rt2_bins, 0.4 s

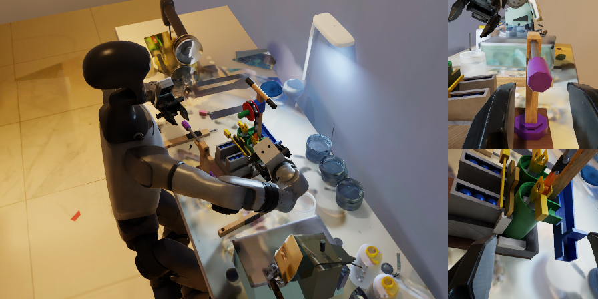R 314 -95 159, 3 90 -44, 88 18 43, 59. L 141 116 146, 20 -97 9, -98 -20 1, 32. Camera -43 -771 1028, 22 63 -75, 94 -33 0

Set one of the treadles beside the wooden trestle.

0 128 128 128 128 128 128 66 130 135 121 163 104 103 156
